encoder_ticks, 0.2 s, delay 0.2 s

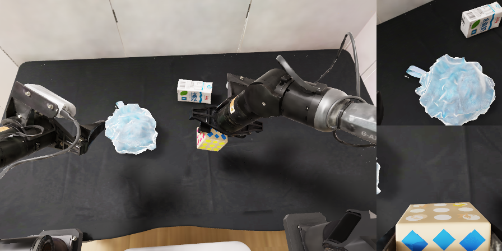R joints 40 89 -58 6 44 43, 250 -71 156, 19 30 -94, -9 -94 -32, 56. L joints 1 50 -30 -49 37 63, 248 214 249, 67 -42 -61, -53 -85 1, 99. Camera -6 3 684, 45 -2 -89, -5 -100 0
2500,3062,1391,2113,2549,2532,56,2059,2618,1703,1495,2469,2763,99

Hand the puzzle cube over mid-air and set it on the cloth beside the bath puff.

2394,3136,1284,2366,2556,2225,15,2051,2825,1586,1339,2531,3022,99
